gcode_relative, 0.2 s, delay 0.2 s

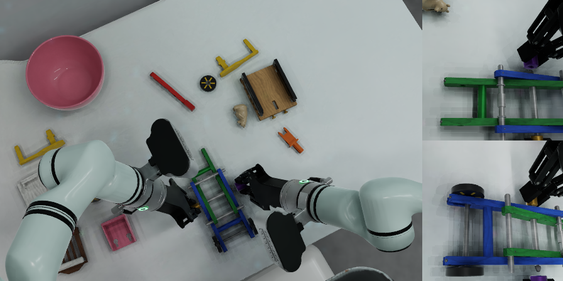R 265 -84 26, 47 34 -82, 87 -2 49, 16. L 272 21 27, -26 -35 -90, -96 1 27, 12. Camera 171 35 949, 21 -11 -97, -47 -88 0

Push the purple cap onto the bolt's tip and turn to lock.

T1 G91 G1 X0.0 Y0.4 Z-0.4 A0.0 B0.0 C0.0 S0.0
T2 G91 G1 X0.0 Y0.0 Z0.0 A0.0 B0.0 C0.0 S0.0
